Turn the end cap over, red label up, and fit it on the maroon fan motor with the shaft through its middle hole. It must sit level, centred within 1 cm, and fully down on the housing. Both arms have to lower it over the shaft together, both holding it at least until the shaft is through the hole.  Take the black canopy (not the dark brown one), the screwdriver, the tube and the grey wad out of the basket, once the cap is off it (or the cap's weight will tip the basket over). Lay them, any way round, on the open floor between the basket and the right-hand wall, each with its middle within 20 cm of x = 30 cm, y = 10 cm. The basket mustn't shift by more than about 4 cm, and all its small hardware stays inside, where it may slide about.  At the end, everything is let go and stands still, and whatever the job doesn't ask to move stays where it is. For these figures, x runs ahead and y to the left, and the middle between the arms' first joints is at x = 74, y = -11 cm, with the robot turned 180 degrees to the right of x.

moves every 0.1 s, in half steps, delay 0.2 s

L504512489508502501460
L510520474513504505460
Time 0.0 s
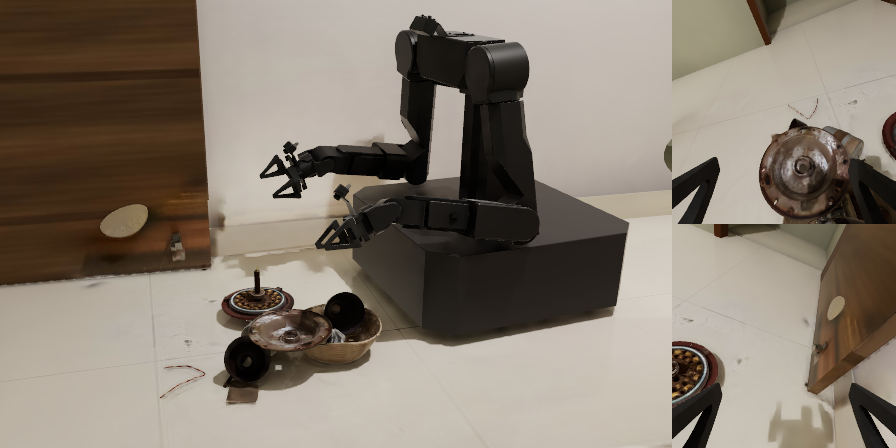C520 R450650743412536468457469585100e554646804 L491652632413537466478533592099e610645654

L525552439526508503460
L540580410538512501475
L551594393540506496491
L548592400544502495500
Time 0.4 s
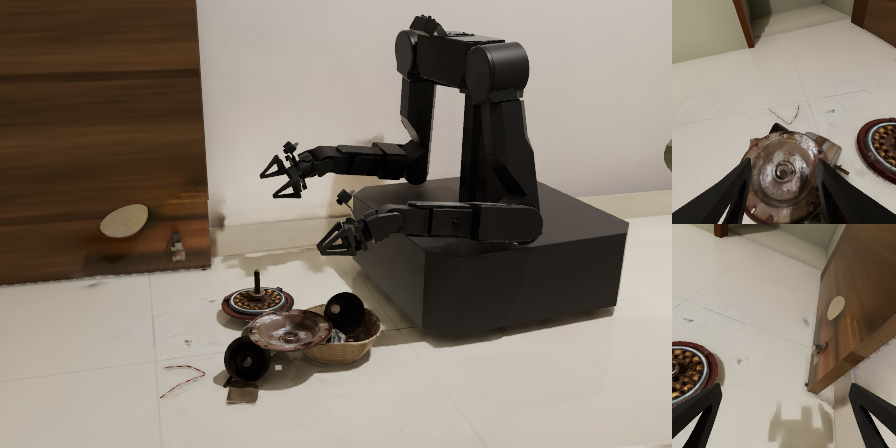C520 R450650743412536468457469585100e554646804 L491656630408535481485513598046e612644651

L536574426549498495500
L530562432550494491500
L517538442547492494500
L513532447546490491500
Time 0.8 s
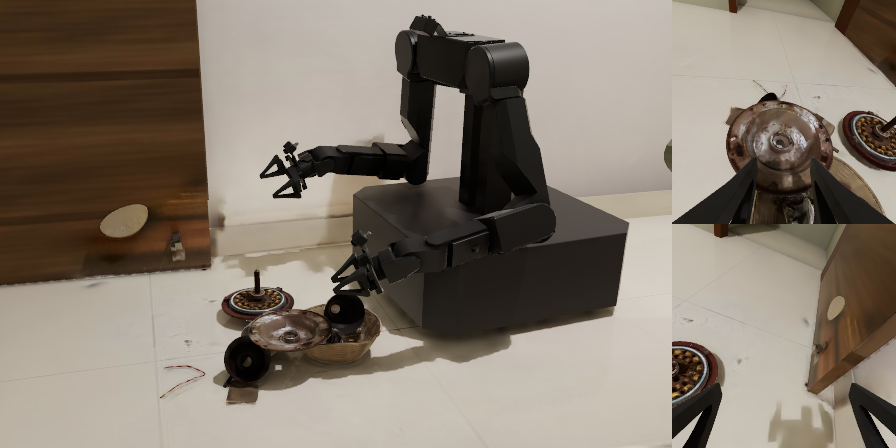C520 R450650743412536468457469585100e554646804 L499671618408540499489476596041e616639642

L516532452548488492500
L515530454548488492500
L515532454550490491500
L514530456550490493500
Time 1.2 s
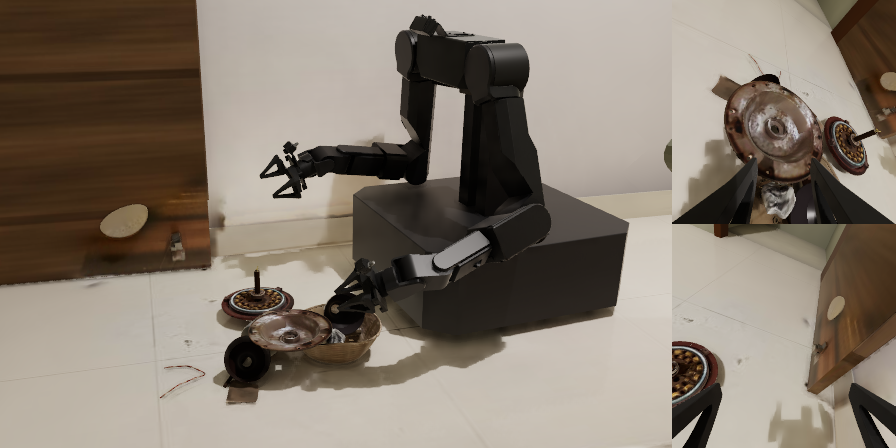C520 R450650743412536468457469585100e554646804 L501677612410542511483443580041e612639640

L514530452548488492500
L517532453548488490500
L517532455550488491500
L515530454550488491500
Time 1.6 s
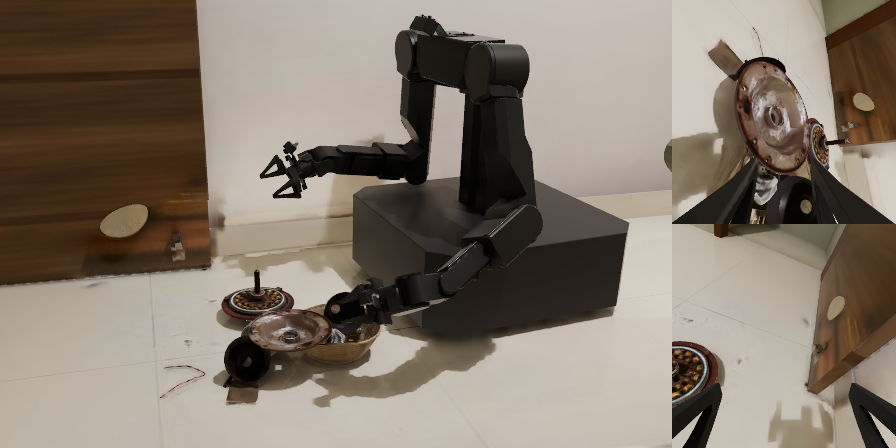C520 R450650743412536468457469585100e554646804 L503682608411539523478418553041e607639638

L510532461547488490500
L506534468543490493500
L491534490525492496500
L478538509510492495500
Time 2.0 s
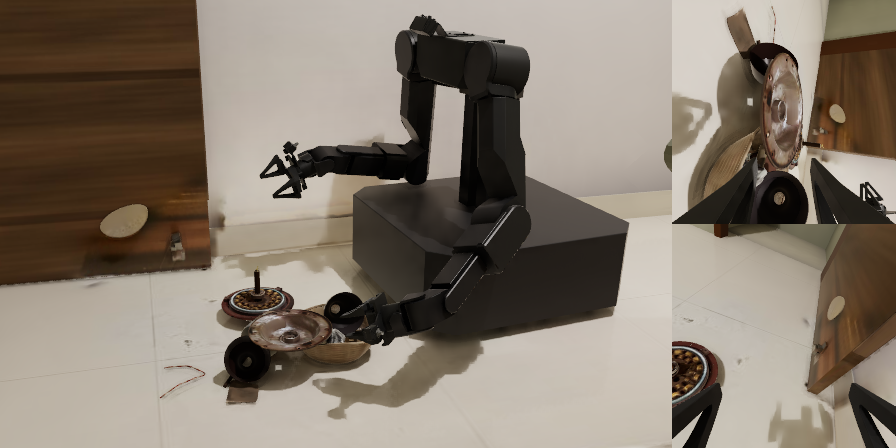C520 R450650743412536468457469585100e554646804 L505688604412534532471406520041e600638635

L480528520
L479522527
L487514519
L492506510
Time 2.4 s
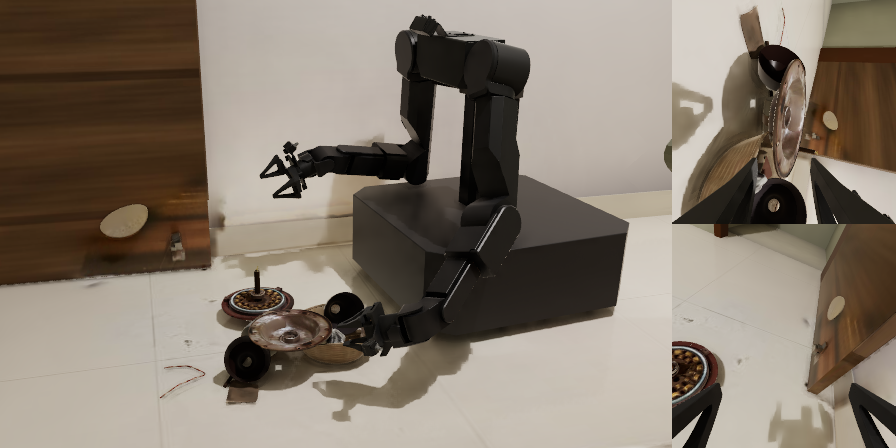C520 R450650743412536468457469585100e554646804 L503692603411533531469405511041e595638634

L494502504
L494502504
L494502504
L494502504
L494502504
L494502504
L494502504
L494502504
L494502504
L494502504
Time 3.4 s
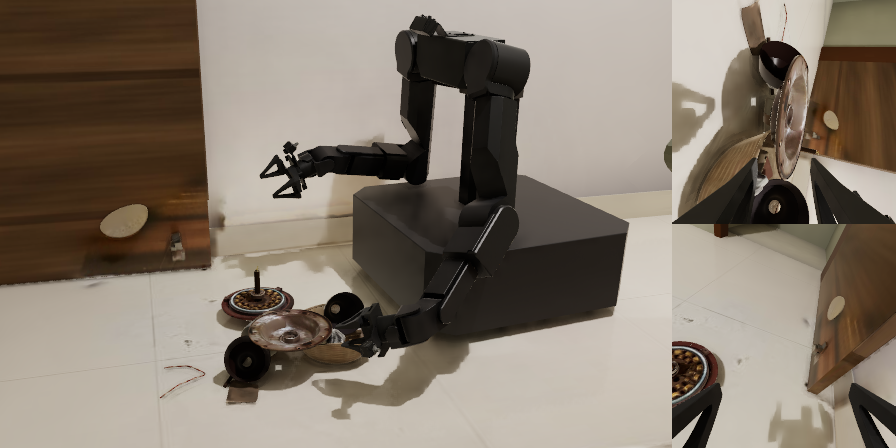C520 R450650743412536468457469585100e554646804 L502693604411533532469406511041e594638635

L496502505
L499502504
L499502504
L499502504
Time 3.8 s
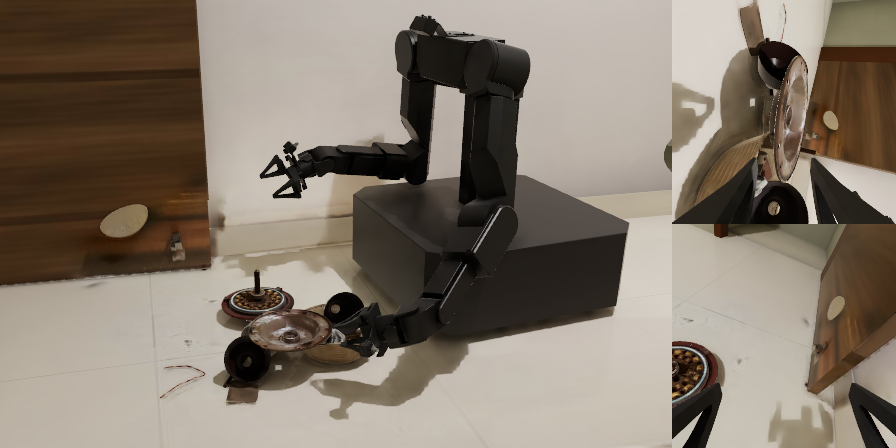C520 R450650743412536468457469585100e554646804 L502693605411533532469405511041e592638635

L499502504
L499502504
L499502504
L499502504
hold
L499502504
L499502504
L499502504
L499502504
L479510511499502497500
L464518516500502496500
L456518520503500497500
L475514514
L488516510
L486516508
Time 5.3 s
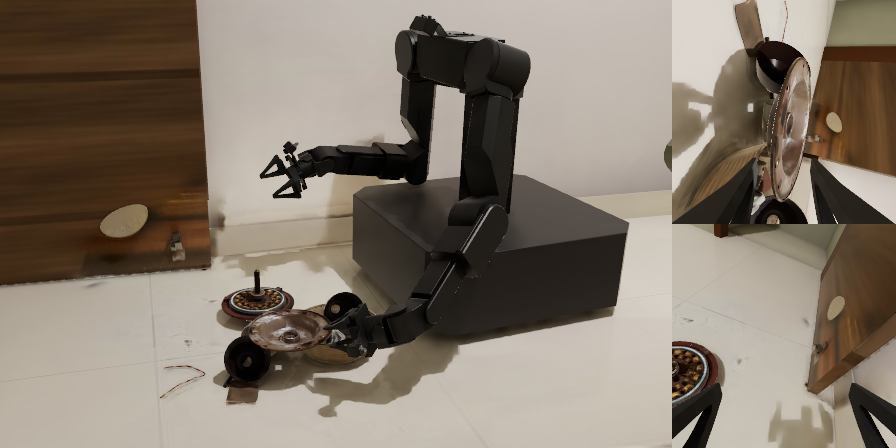C520 R450650743412536468457469585100e554646804 L495695607412534532468406511041e587637634

L479510509
L481508510
L488510510
L488514508
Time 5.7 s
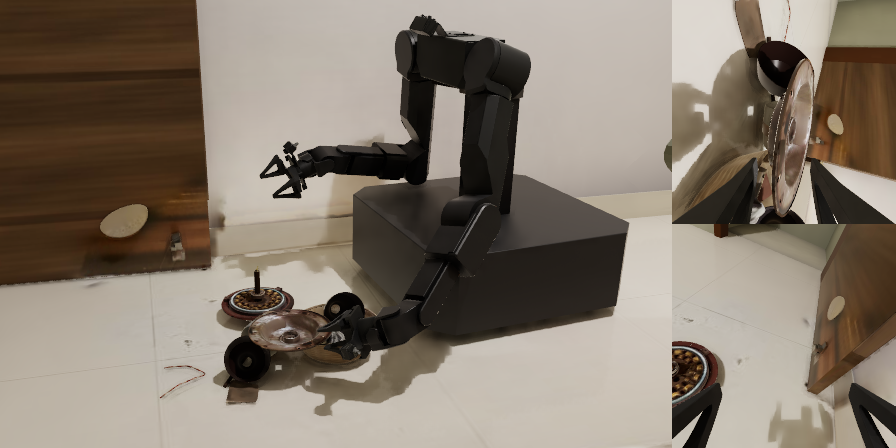C520 R450650743412536468457469585100e554646804 L492697608412535532467406511041e583636633

L486510508
L486510510
L493508508
L500506506
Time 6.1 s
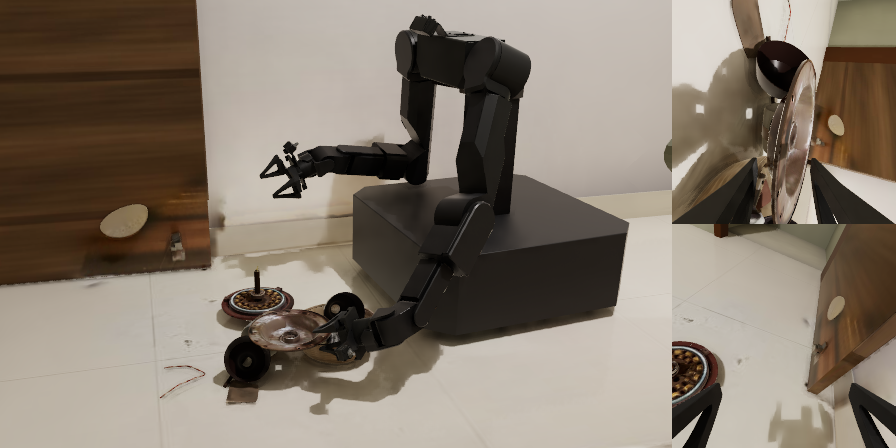C520 R450650743412536468457469585100e554646804 L490698608412535532467406511041e579635633

L502504505
L500502504
L500502504
L500502504
L502502505
L502502505
L500500504
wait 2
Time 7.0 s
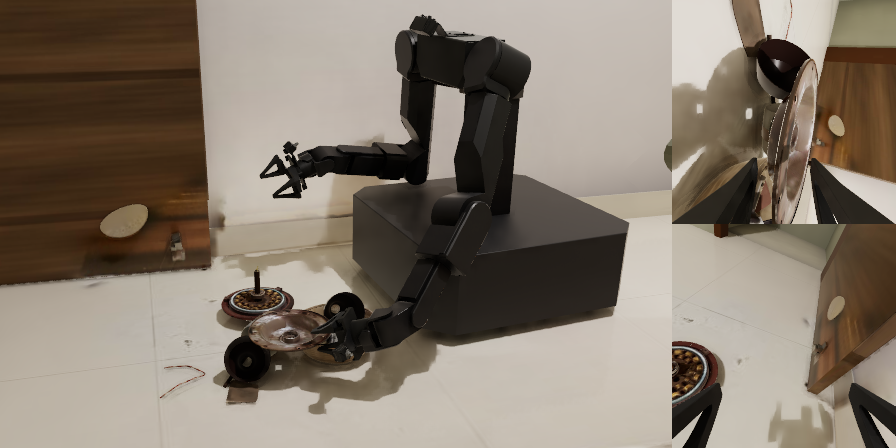C520 R450650743412536468457469585100e554646804 L489699609412535532467406510041e577634632

hold
L501504503
L502502501
hold
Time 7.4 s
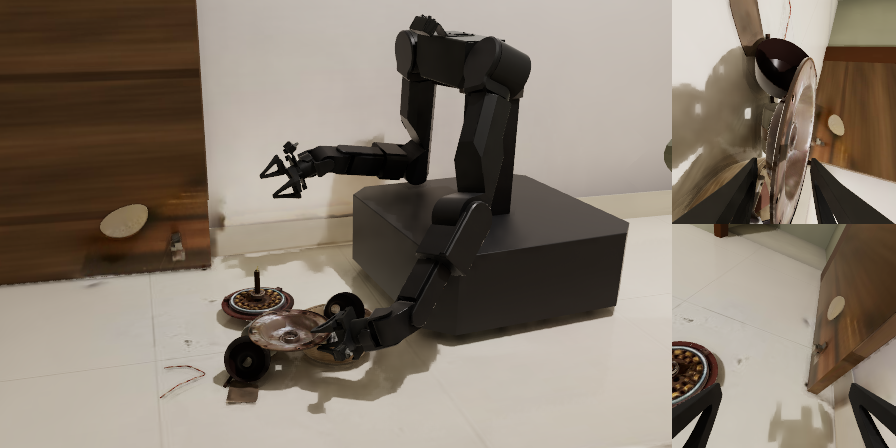C520 R450650743412536468457469585100e554646804 L489699609412535532467406511041e578635633

hold
L500502500501500498469
L500502500501500498469
L500500500500500500482
hold
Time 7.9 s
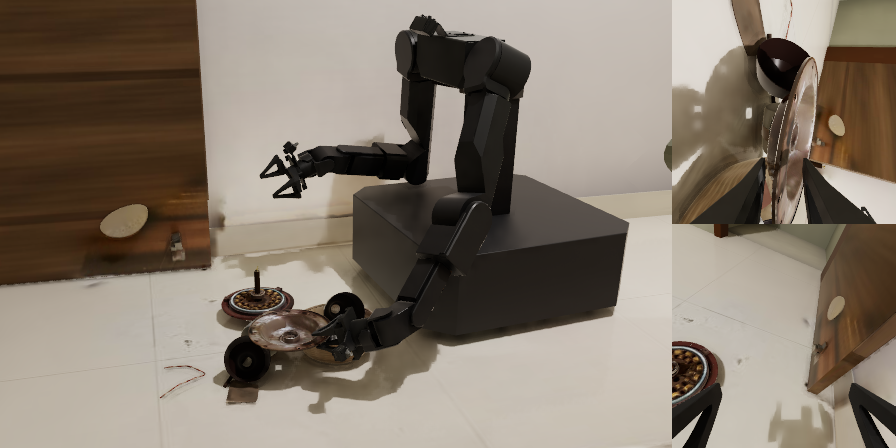C520 R450650743412536468457469585100e554646804 L489699609412535532466406510019e578635633

hold
hold
hold
hold
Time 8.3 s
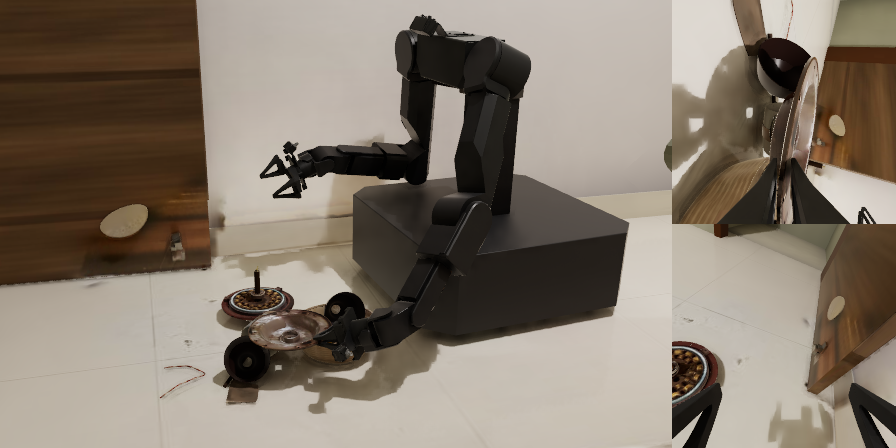C520 R450650743412536468457469585100e554646804 L489699609412535532466406510010e578635633

hold
hold
R500500500500500500460 L500482500501500503490
R500500500500500500460 L500464500502500507490
R500500500500500500460 L500438500500500513491
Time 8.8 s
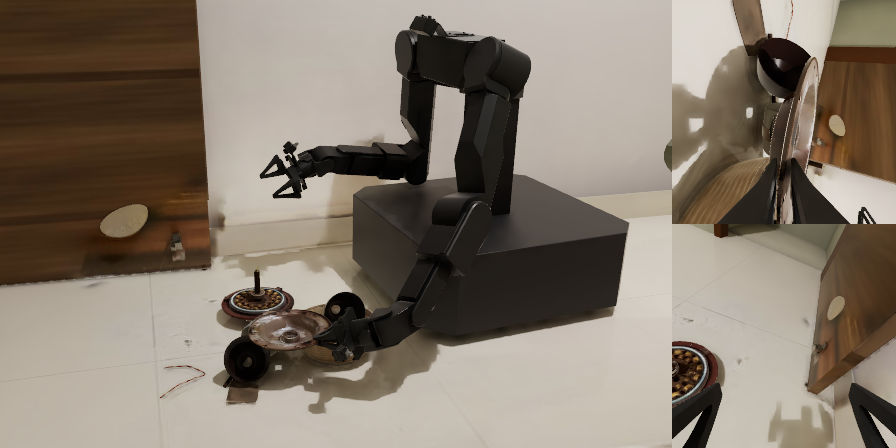C520 R450650743412536468457469585093e554646804 L489699609412535532466407510010e579635633

R500500500500500500470 L500428500501500513493
R500500500500500500486 L499410497501500515495
L493400495500500517500
L489380500497502520500
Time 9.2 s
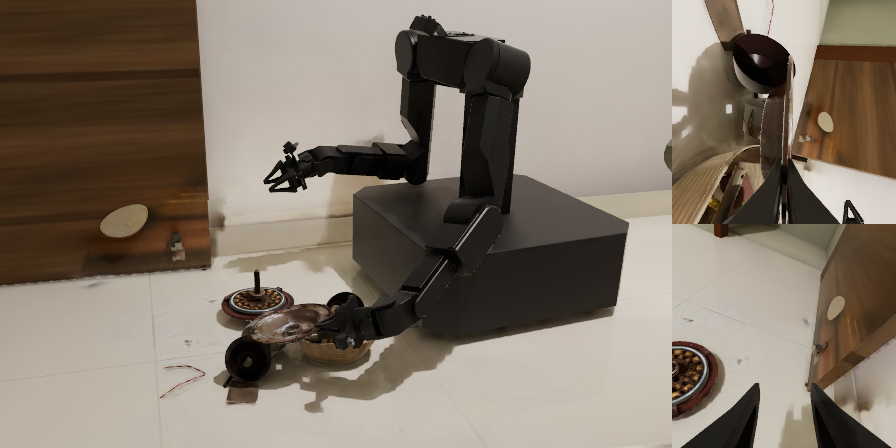C520 R450650743412536468457469585037e554646804 L490690610411530533470405507003e586639638

L479358499495502524500
L475352499473510516500
L478368501452516503498
L489394507443522494498
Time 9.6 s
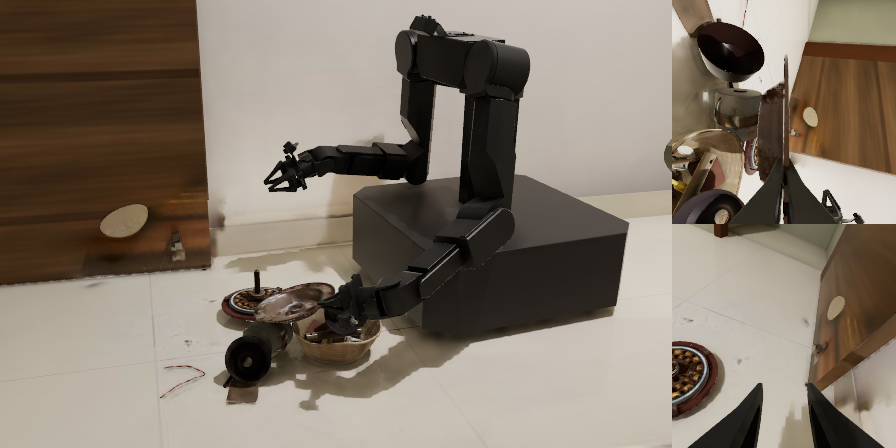C520 R450650743412536468457469585035e554646804 L490675613410526535474404506003e594642641

L496406499440522490498
L498416495440522490498
L490416503441524493498
L487422512444528496498
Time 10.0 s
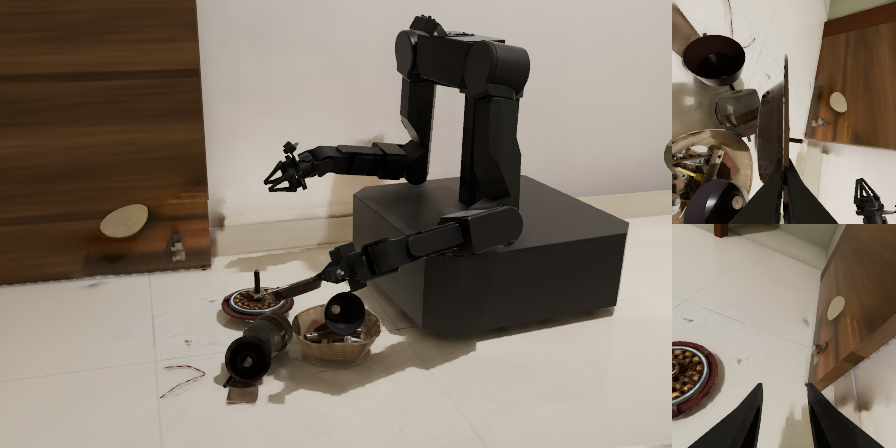C520 R450650743412536468457469585035e554646804 L489663616419547535468415541003e597639637

L481424516443532498498
L477428515445536503498
L477432515446538508498
L479442516449538506498
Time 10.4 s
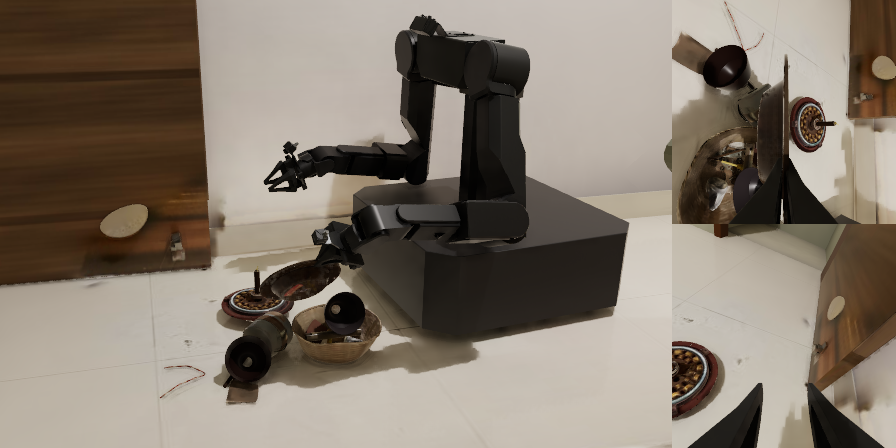C520 R450650743412536468457469585035e554646804 L489657621431566530473438574003e597634629

L482450519451540505498
L479452518450540509498
R499502497 L479450516451540512498
R498504495501496503500 L479456516453540512498
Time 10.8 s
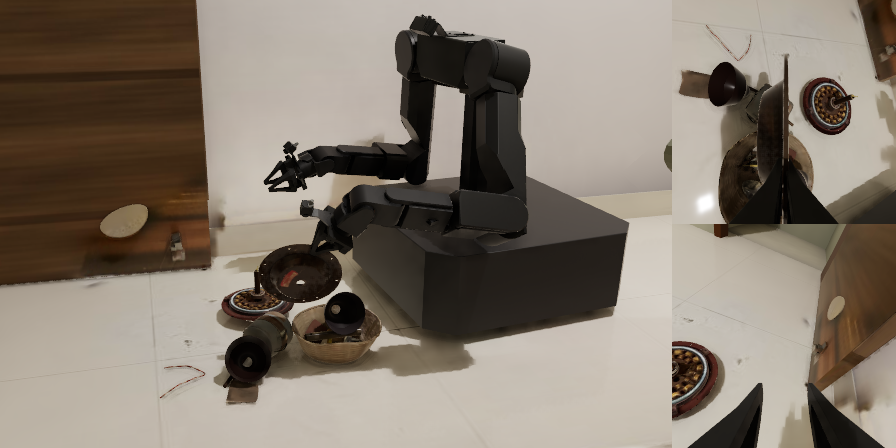C520 R450650743412536468457469585035e554646804 L487653627438574525497466594003e594629622

R496506494503494503500 L479458516452540514498
R496514494505494504500 L479464516454538519498
R491514495506492507500 L481466516456540520498
R491516490506490507500 L482472515458540521498
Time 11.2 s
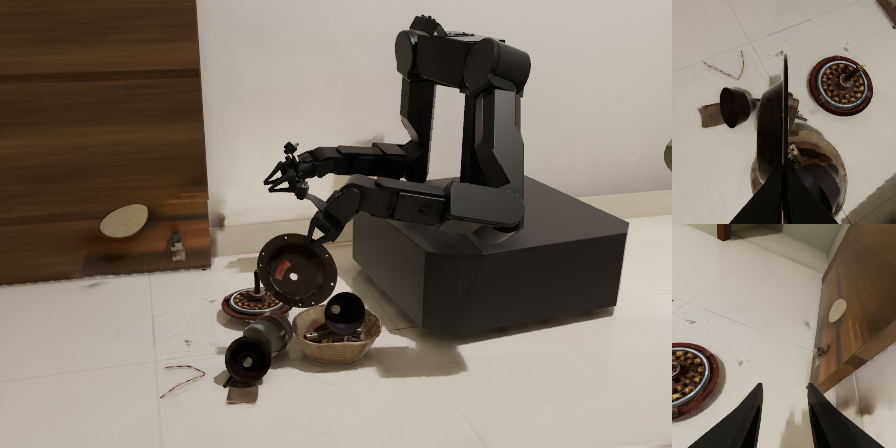C520 R450651742412534466456468584035e554646805 L484651633440578519526497597003e590624617

R487514489508490507500 L479474511459540525498
R482512485509488510500 L481476512461540526498
R480510484508486512500 L482480513462540527498
R480514486508486512500 L482480515462538528498
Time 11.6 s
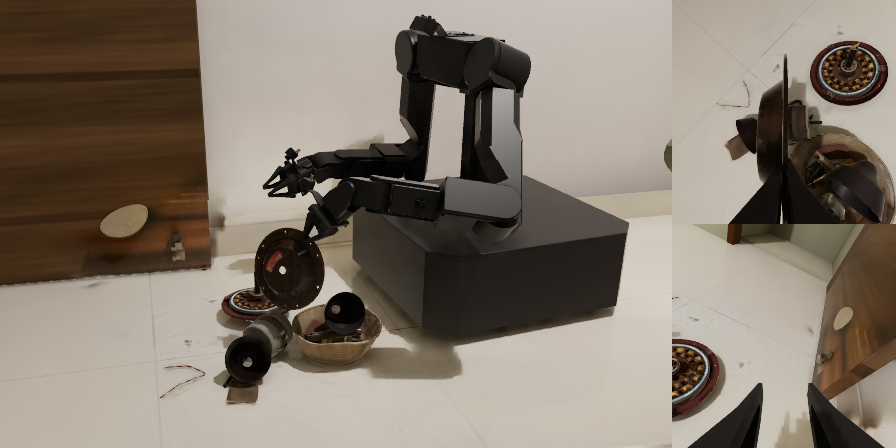C520 R449653740413531461452463580035e553645806 L481652638435574516551527582002e588620614

R481516487508488512500 L482480515462538528498
R481518482510486512500 L487482523465538532498
R480518480510484512500 L490486526464534534498
R476520478512482515500 L498492533466530539498
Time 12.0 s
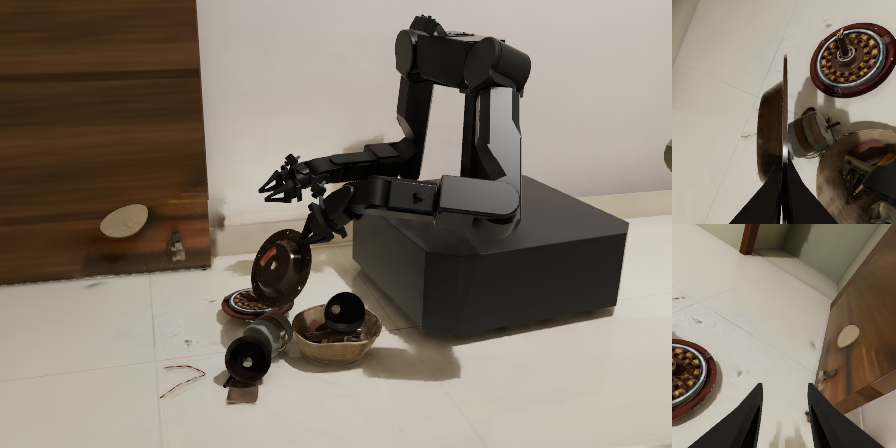C520 R447656737415525454448456573035e548644808 L478655644427566517563556554002e587618612

R474522478513480518500 L507506543468530539498
R473528475513478518500 L519518552472528541498
R472530477515478518500 L520520554473526543498
R476538474518472521500 L510526559478526541498
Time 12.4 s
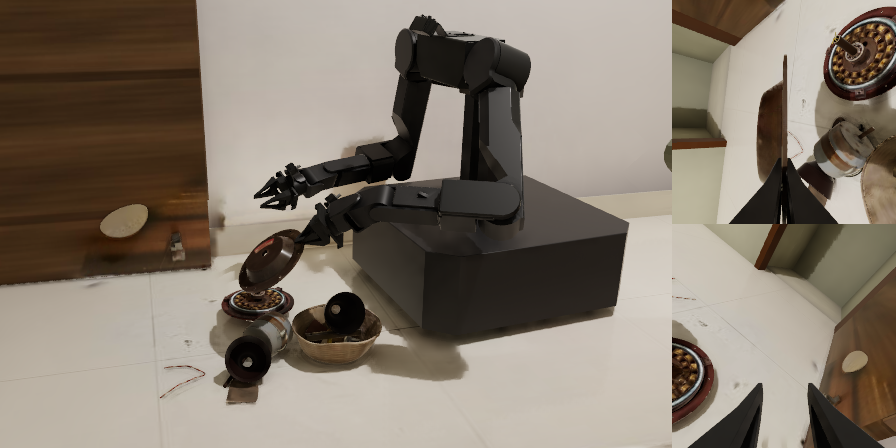C520 R444658731419517444445445563035e542643808 L477657651415549520552582524003e588620613

R481542471520466527500 L495534558483526539498
R489552477523464530500 L476538559494528528498
R497558480522462532500 L465542555501528513498
R508564484523462530500 L446532537502524505498
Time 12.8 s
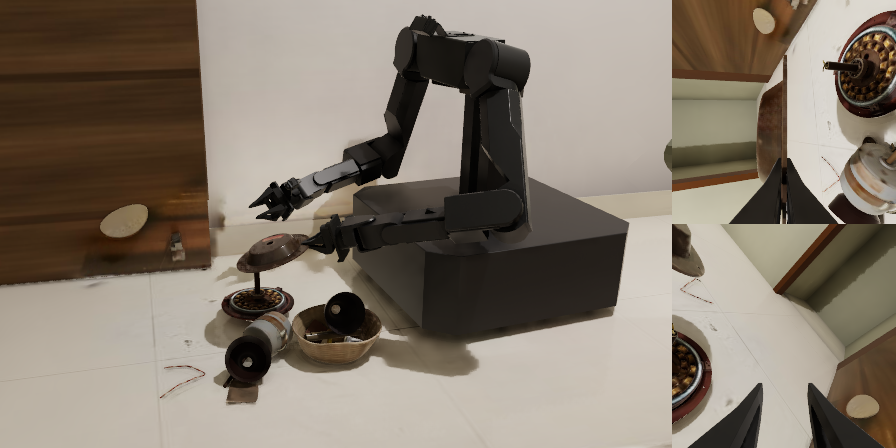C520 R442664724432509428445429544035e532640808 L480663664410527533529596502003e589625618

R511564487525462531500 L429512525505522504498
R510558491523464530500 L425500523507520505498
R505552493522468527500 L431502525507520503498
R502544494518476521500 L446504520508516501498
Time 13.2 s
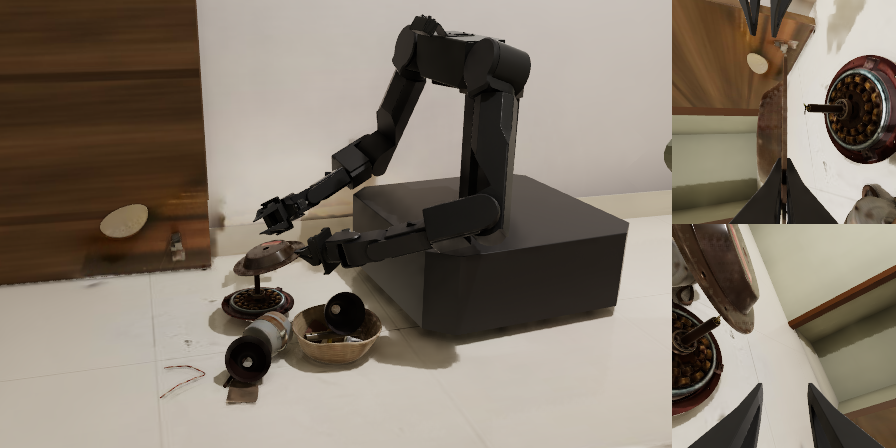C520 R446673718454505411456412518035e523637805 L473673674418525552528596499003e579629624

R503536493513480516500 L451502512506512500498
R503526493509486510500 L461492501504506501498
R499514487506492507500 L465484498503502503498
R499504487502494505500 L475476497502502505498
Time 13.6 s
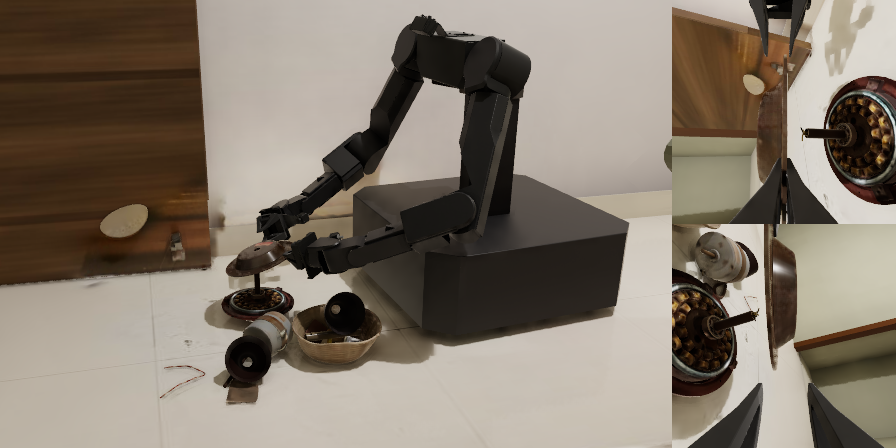C520 R448681718469509405469405502035e516635802 L467677680426524563531595500003e568629629

R497498490 L477474498502500507498
R495498492 L479472499502500507498
R496496492 L479472499502500507498
R495496492 L479470499502500507498
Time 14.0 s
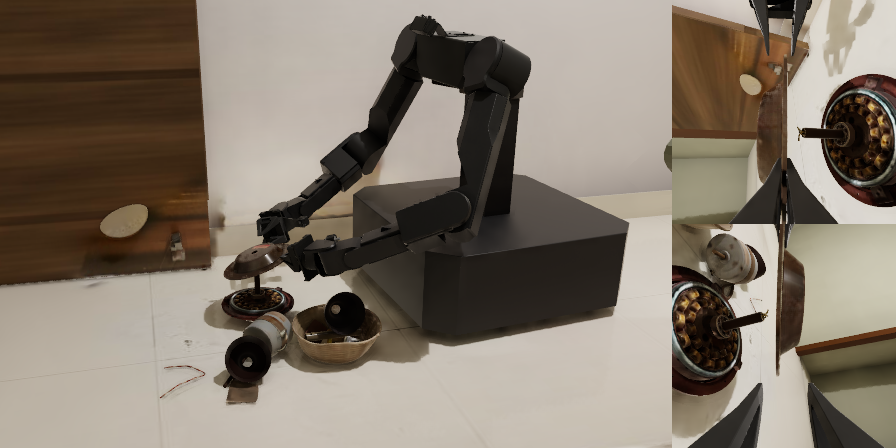C520 R448682718471510405471404499035e514634800 L465678680427525564532595500003e566629630

R495494490 L479470499501500509498
R495494490 L479470499501500509498
R497494490 L479470499502500507498
R497494490 L481470499502500507498
R497494490 L479470499502500507498
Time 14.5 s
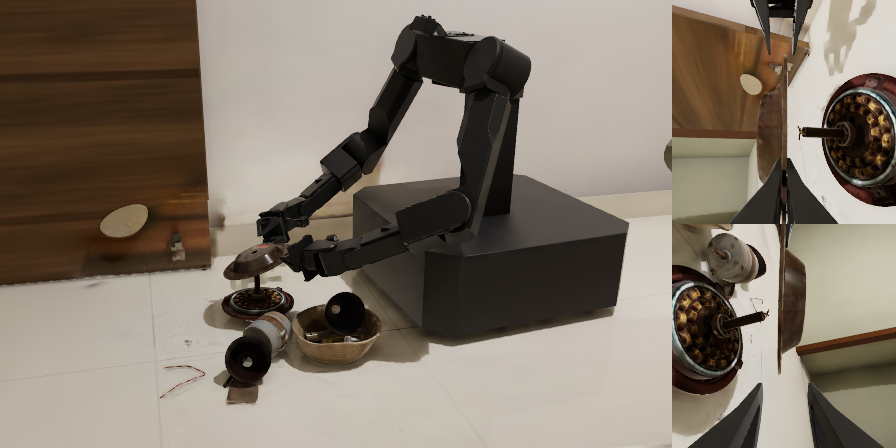C520 R448683718471510405471404499035e514634800 L465678680427525563532595500003e566629630

R497494490 L479470499502500507498
R497494490 L481470499502500507498
R497494490 L479470499502500507498
R498496493 L479470499502500507498
L479468499502500507498
